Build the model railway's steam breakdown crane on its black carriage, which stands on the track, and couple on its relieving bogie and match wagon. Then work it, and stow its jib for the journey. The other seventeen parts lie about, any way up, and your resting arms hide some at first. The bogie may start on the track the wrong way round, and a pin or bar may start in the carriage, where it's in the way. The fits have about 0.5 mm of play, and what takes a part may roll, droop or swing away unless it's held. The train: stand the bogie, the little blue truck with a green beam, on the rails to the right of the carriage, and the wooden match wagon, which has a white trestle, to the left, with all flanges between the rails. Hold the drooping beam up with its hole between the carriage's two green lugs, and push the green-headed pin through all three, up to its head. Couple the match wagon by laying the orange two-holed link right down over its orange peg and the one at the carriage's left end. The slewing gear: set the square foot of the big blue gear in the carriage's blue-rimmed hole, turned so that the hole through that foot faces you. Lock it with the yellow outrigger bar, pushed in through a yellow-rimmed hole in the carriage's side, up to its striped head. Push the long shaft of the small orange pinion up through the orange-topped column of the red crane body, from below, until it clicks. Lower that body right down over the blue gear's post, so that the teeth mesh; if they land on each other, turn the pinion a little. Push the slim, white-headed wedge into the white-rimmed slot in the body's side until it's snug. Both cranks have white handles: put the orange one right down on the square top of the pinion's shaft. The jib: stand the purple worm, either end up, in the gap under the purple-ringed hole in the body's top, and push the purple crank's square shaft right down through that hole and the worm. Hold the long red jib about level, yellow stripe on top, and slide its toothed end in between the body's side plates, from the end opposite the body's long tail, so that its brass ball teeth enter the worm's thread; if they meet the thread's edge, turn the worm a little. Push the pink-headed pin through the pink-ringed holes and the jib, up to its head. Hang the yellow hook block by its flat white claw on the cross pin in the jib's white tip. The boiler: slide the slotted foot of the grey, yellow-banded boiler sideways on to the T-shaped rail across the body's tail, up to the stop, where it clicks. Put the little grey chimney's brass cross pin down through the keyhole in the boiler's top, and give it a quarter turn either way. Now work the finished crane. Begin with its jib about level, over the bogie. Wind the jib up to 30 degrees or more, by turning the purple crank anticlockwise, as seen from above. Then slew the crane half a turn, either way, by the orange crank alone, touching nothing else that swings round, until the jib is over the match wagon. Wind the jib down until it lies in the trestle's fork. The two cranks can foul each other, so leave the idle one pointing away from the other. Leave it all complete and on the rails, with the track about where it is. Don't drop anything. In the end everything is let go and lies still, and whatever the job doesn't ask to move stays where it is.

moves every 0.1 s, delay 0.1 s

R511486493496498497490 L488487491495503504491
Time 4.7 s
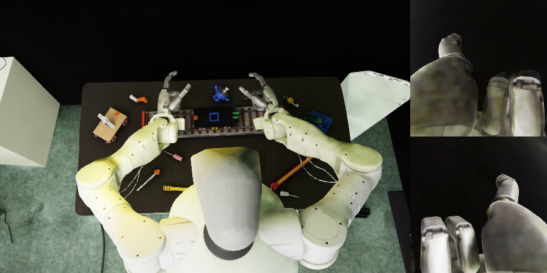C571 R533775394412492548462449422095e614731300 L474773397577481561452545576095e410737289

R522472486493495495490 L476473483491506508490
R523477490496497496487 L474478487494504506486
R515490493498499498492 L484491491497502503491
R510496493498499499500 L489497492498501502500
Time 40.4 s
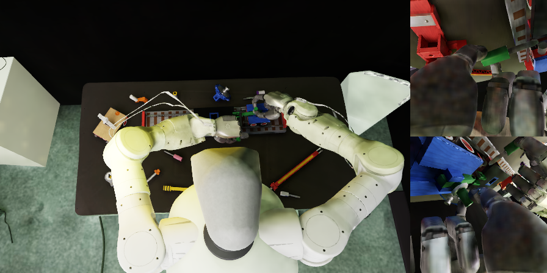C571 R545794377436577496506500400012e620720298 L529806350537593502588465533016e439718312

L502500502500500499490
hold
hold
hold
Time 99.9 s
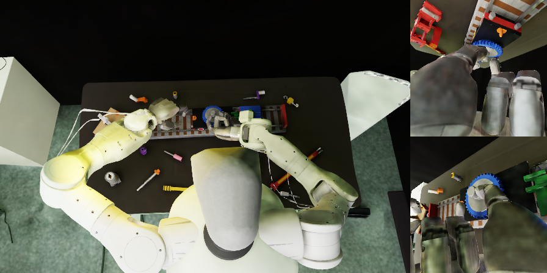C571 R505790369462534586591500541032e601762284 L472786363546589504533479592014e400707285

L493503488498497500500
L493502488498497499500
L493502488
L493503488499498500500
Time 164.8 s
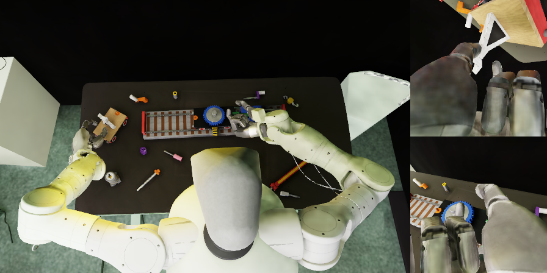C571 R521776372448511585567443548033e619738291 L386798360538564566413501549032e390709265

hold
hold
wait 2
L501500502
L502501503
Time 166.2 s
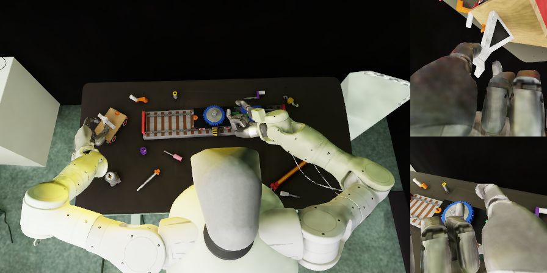C571 R521776372448511585567443548033e619738291 L388799363538564567413501549032e391709269

L502501503
L501501502
L501501502
L501500503
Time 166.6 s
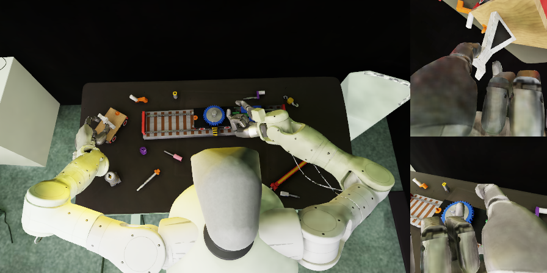C571 R521776372448511585567443548033e619738291 L388799364538564567413501549032e391710270

L501500503
L502501503
L502501503
Le499503497
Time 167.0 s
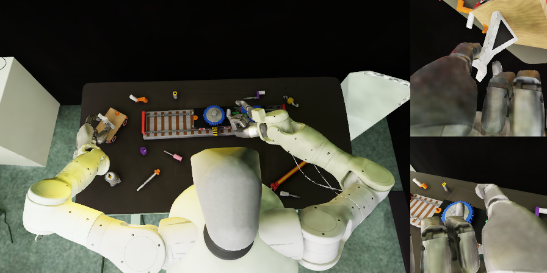C571 R521776372448511585567443548033e619738291 L389799365538564567413501549032e392710271

L501501501e499504497
L501502501
L501501503
L501501503
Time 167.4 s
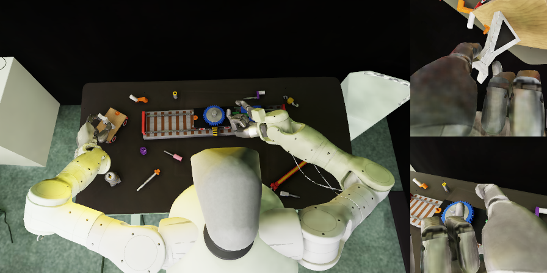C571 R521776372448511585567443548033e619738291 L390799366538564567413500549032e392711271

L501501502
L502501503
L502501503
L501501503
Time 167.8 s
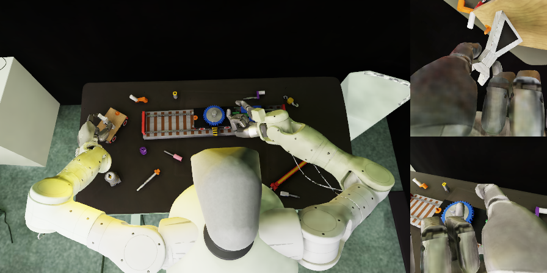C571 R521776372448511585567443548033e619738291 L391800368538564567413500549032e392711272

L501501503
hold
hold
hold
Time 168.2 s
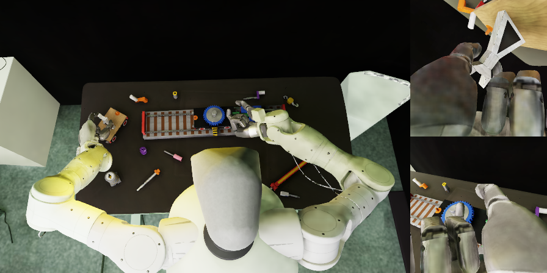C571 R521776372448511585567443548033e619738291 L391800368538564567413501549032e392711273

hold
L499500500500500501474
L500500500500500501474
L500500499500500500491
L500500499500500500494
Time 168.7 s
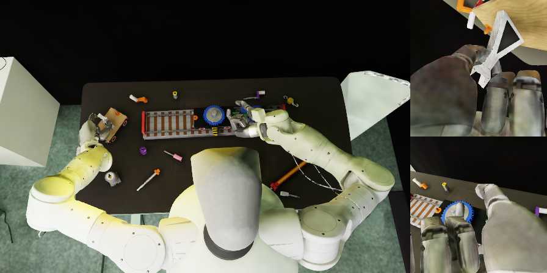C571 R521776372448511585567443548033e619738291 L391800368537565567413500549016e392711272

L500500500500500500494
L500500500500500500494
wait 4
L501487500
L501474500
L508464502500506500490
L516462501500513500490
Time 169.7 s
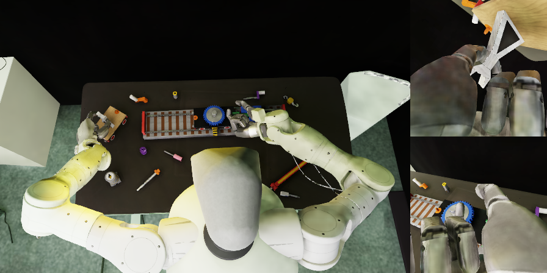C571 R521776372448511585567443548033e619738291 L393791368540565564415500552016e391707268

L526465501501516500490
L534471501501517500490
L527482502500512500490
L516491501500506500490
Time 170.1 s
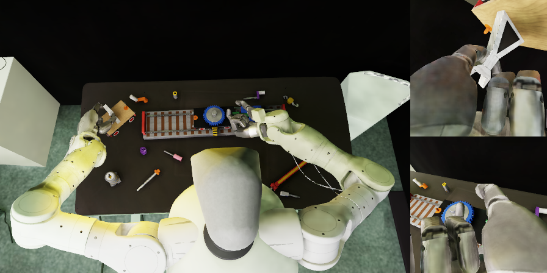C571 R521776372448511585567443548033e619738291 L404779369553565555428500570016e389702262

L513495500500505500490
L513496501500505500490
L514495501500505500490
L514494500500505500490
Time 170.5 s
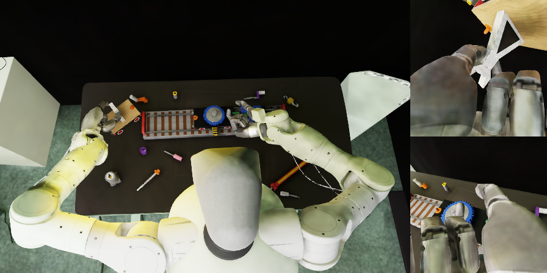C571 R521776372448511585567443548033e619738291 L410778369557565550433501574016e389701263

L514495500501505500490
L511496501501504500490
L512497501500504500490
L514497501500504500490
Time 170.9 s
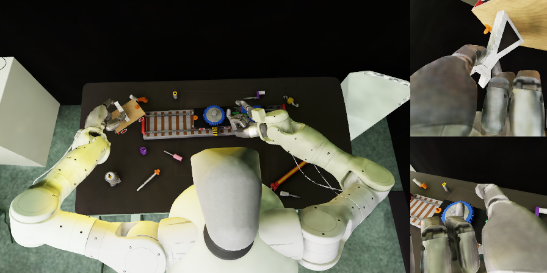C571 R521776372448511585567443548033e619738291 L415776370560565547438501578016e390700264

L515497501500505500490
L514497500500505500490
L514497500500505500490
L515497501501505500490
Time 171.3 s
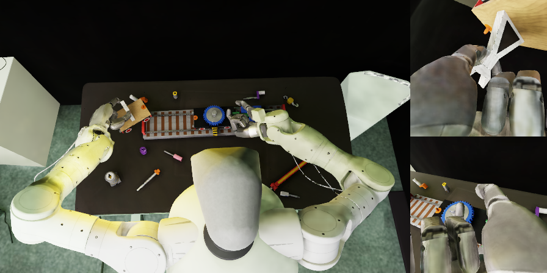C571 R521776372448511585567443548033e619738291 L421775370563565543443501582016e390699265

L515497501501504500490
L512498500500503500490
L512499501500504500490
L514499501500505500490
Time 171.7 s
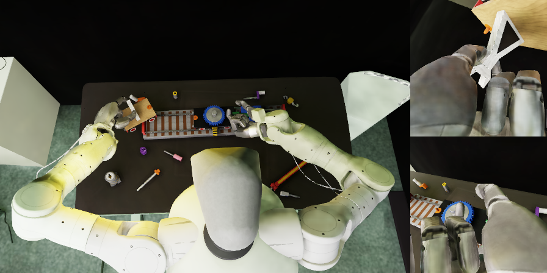C571 R521776372448511585567443548033e619738291 L426775370565565539448500585016e391699267

L514500500500505500490e501502504
L514500500500504500490
L514500500500504500490
L515500501500505500490
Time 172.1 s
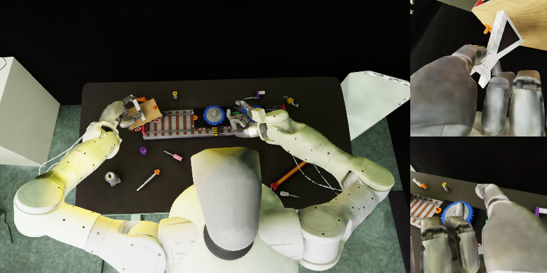C571 R521776372448511585567443548033e619738291 L432775371568565535454501589016e392699270

L515500501500505500490
L512499501500504500490
L512500500500504500490
L513502500501504500490
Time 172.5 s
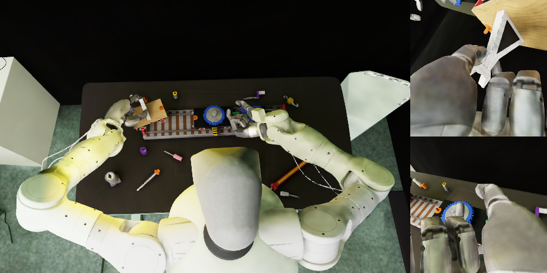C571 R521776372448511585567443548033e619738291 L438775371569565530460501592016e393698273

L514503500501505500490
L514502501500505500490
L515502501500505499490
L515502501500505499490
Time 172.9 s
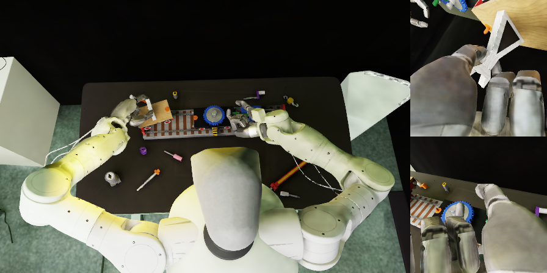C571 R521776372448511585567443548033e619738291 L444776371572565525466500594016e395698276

L514503500500505500490
L510502500500504500490
L510503500500504500490
L512505501500506500490
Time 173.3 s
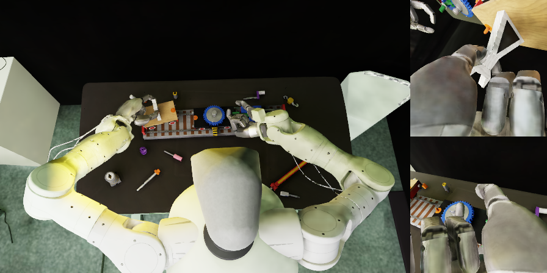C571 R521776372448511585567443548033e619738291 L448777371573565521472501596016e397699280

L513507500500506500490
L512507500500506500490
L511506501500506500490
L511505501500505500490
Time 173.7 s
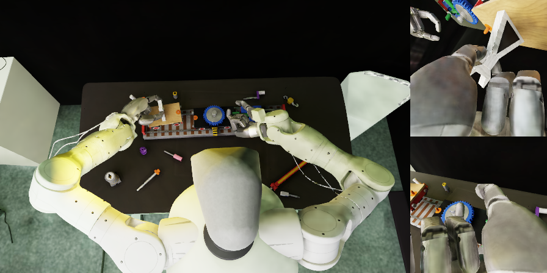C571 R521776372448511585567443548033e619738291 L453780372575565514481501598016e399700284

L510504500500504500490
L507505500500503499490
L504506500500503499490
L504507500
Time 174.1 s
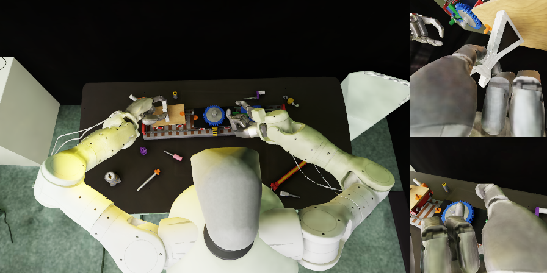C571 R521776372448511585567443548033e619738291 L456783372576565510486501599016e401702287

L504506500500502500490
L503505500501503500490
L503504500
L503504500e499508499
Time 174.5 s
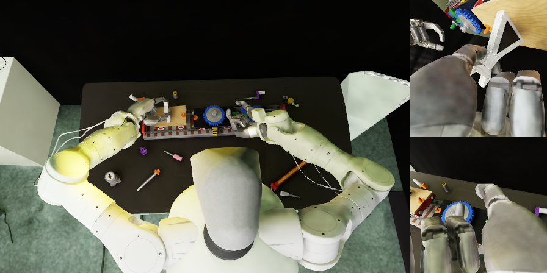C571 R521776372448511585567443548033e619738291 L457785372576565508489501599016e402704288

L502503501500502500490e498508499
L500504501
L502503500
L502503500500501500490
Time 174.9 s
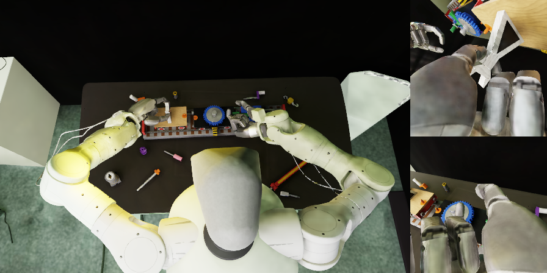C571 R521776372448511585567443548033e619738291 L458787372576565507491501600016e402706289

L502502500
L502502500500502500490
L502503500
L502503500e499508499
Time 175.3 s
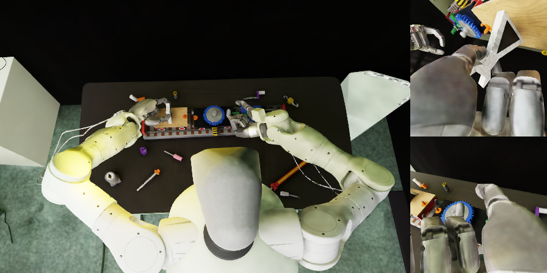C571 R521776372448511585567443548033e619738291 L458788372576565505493501600016e403707289

L502503501501501499490e498508498
L501504501500501500490
L502503500
L502501500500501500490
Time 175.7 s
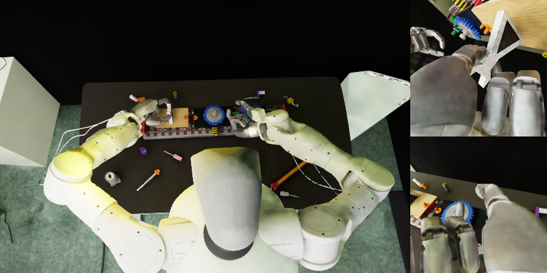C571 R521776372448511585567443548033e619738291 L459790372576565504494501600016e403709290

hold
hold
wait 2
L500501500501499500490
L500503500
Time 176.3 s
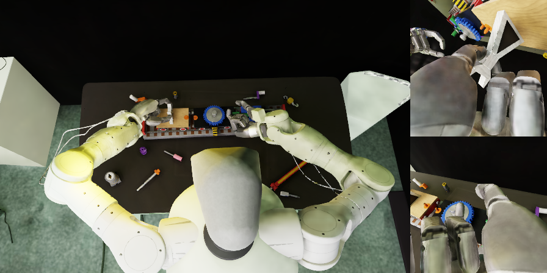C571 R521776372448511585567443548033e619738291 L460790372576565504494500600016e403709290

L499504500501497500490
L499503500
L499503500
L500503501
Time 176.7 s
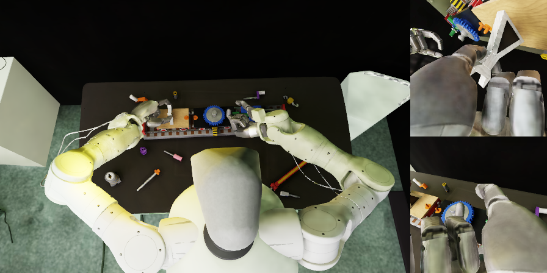C571 R521776372448511585567443548033e619738291 L459791372576565507492500600016e403710290

L500502500
L500502500e497507497
L500503500e497508496
L499504500
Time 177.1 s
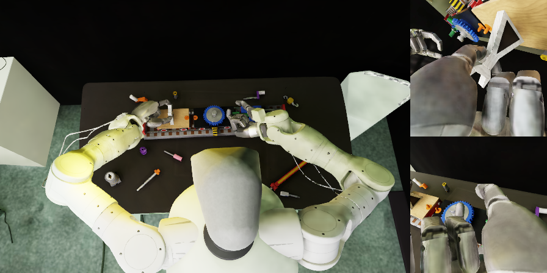C571 R521776372448511585567443548033e619738291 L460792372576565507492499600016e403711289

L499503500
L500503500
L500502500
L500500500
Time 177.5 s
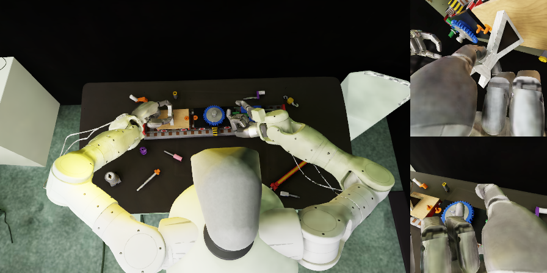C571 R521776372448511585567443548033e619738291 L460793372576565507492499600016e403712289

hold
hold
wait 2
L502500500
L503500500
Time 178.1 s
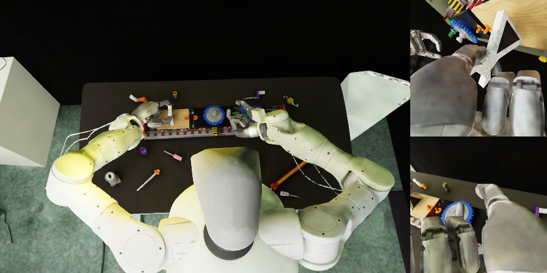C571 R521776372448511585567443548033e619738291 L460793372576565507491499600016e403712289

L503500500
L503500500
L504500500
L503500500
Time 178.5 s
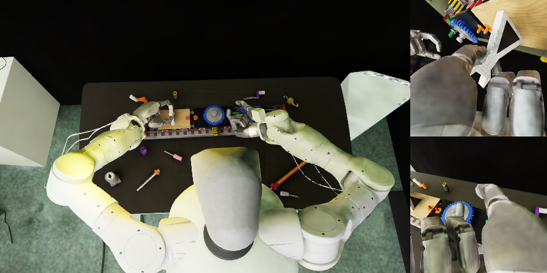C571 R521776372448511585567443548033e619738291 L461793372576565507491499600016e403712289

L503500500
L504500500
L503500500
Le498504497
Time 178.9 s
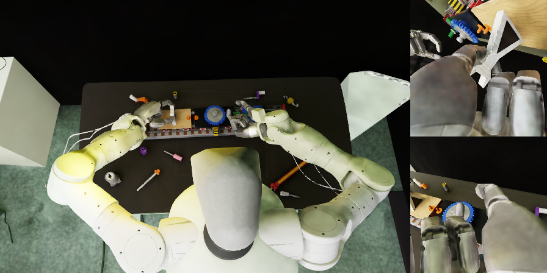C571 R521776372448511585567443548033e619738291 L462793372576565507491499600016e403713290

Le498504497
hold
hold
hold
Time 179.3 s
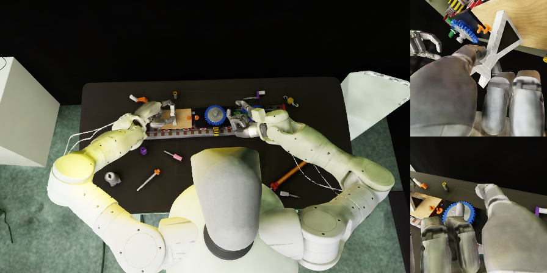C571 R521776372448511585567443548033e619738291 L462793372576565507491499600016e403713289

hold
L500500500500501500509
hold
hold
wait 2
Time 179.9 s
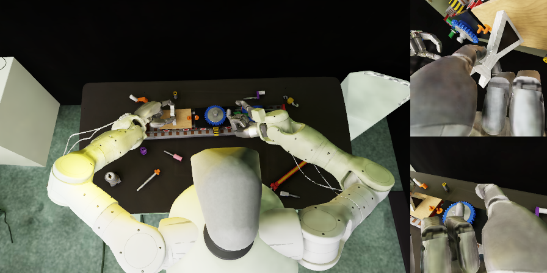C571 R521776372448511585567443548033e619738291 L462793372576565507492499600016e403713289

L500500500500500500514
L499500499500500500510
L498500499500500500512
L497500499500500500509
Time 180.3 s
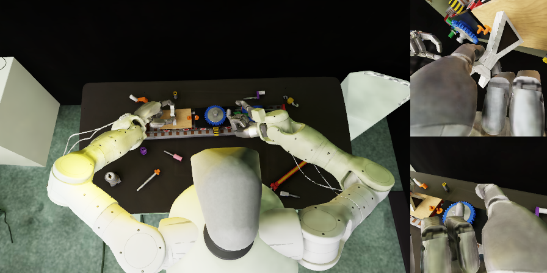C571 R521776372448511585567443548033e619738291 L462793372576565507492499600026e403713289

L495500499500500500505
L494499499
L494499499
L495499500
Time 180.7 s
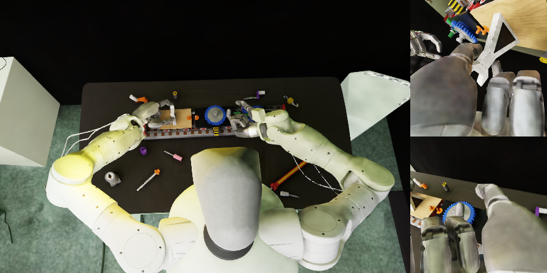C571 R521776372448511585567443548033e619738291 L460793372576565507492499600030e402713288

L496499500
L497499500
L496500499e496504495
L496500499e496505495
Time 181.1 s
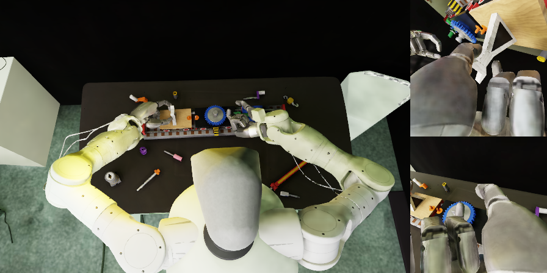C571 R521776372448511585567443548033e619738291 L458793371576565507492499600030e401713287

L495500500
L496499500
L497499500
L497499500
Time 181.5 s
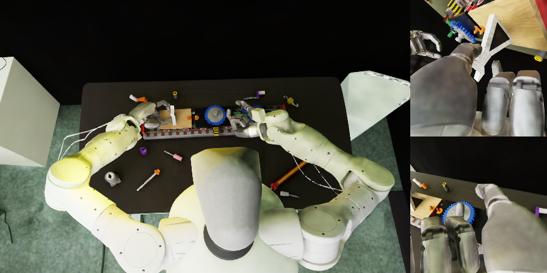C571 R521776372448511585567443548033e619738291 L457793371576565507492499600030e400714286

L496499500
L496499500
L496499499
L496499499
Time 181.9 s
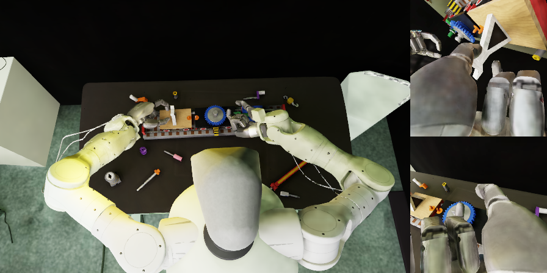C571 R521776372448511585567443548033e619738291 L455793371576565507492499600030e400714286

L497499500
hold
Le498504497
Le498504497
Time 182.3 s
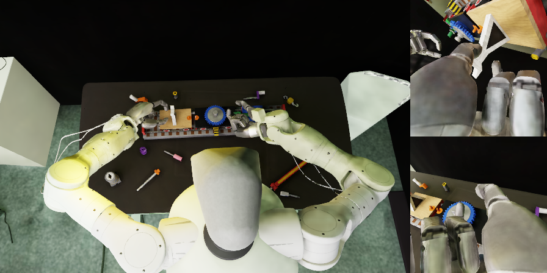C571 R521776372448511585567443548033e619738291 L454792371576565507492499600030e400714285

hold
hold
hold
hold
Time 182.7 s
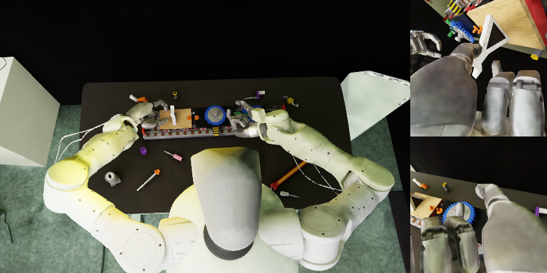C571 R521776372448511585567443548033e619738291 L454792371576565507492499600030e399715285

hold
hold
R503492504506499495500
R506483507512497490500
